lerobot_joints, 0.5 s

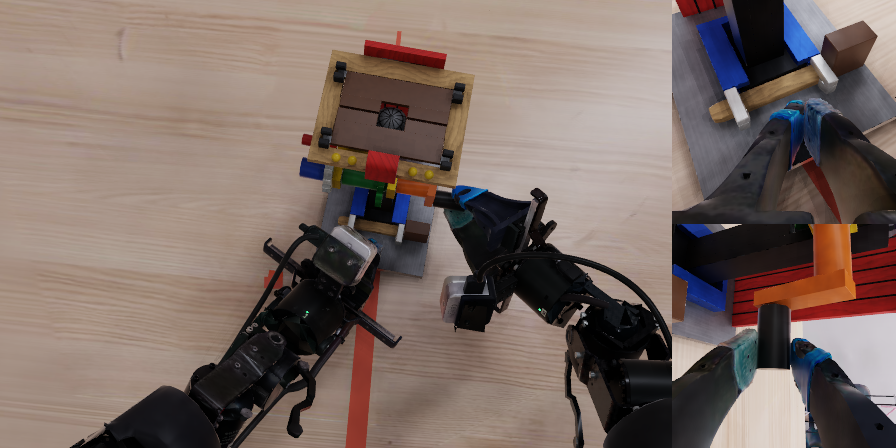R joints 21 22 -37 39 -47 -19 38, 364 -82 91, 69 68 -26, 39 -3 92, 17. L joints -17 -6 50 37 -22 1 -20, 333 -5 19, 77 -48 -43, -53 -85 0, 0. Camera 45 9 909, 33 3 -94, 9 -100 0
{"right_j1.pos": 20.9, "right_j2.pos": 22.2, "right_j3.pos": -37.0, "right_j4.pos": 38.9, "right_j5.pos": -46.8, "right_j6.pos": -18.6, "right_j7.pos": 38.4, "right_grip.pos": 18, "left_j1.pos": -16.6, "left_j2.pos": -5.7, "left_j3.pos": 49.8, "left_j4.pos": 37.4, "left_j5.pos": -21.6, "left_j6.pos": 1.1, "left_j7.pos": -19.7, "left_grip.pos": 0}

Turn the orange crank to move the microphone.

{"right_j1.pos": 24.3, "right_j2.pos": 22.5, "right_j3.pos": -36.6, "right_j4.pos": 39.5, "right_j5.pos": -46.4, "right_j6.pos": -14.6, "right_j7.pos": 38.2, "right_grip.pos": 0, "left_j1.pos": -16.2, "left_j2.pos": -6.2, "left_j3.pos": 49.8, "left_j4.pos": 38.8, "left_j5.pos": -21.8, "left_j6.pos": 1.4, "left_j7.pos": -17.2, "left_grip.pos": 0}
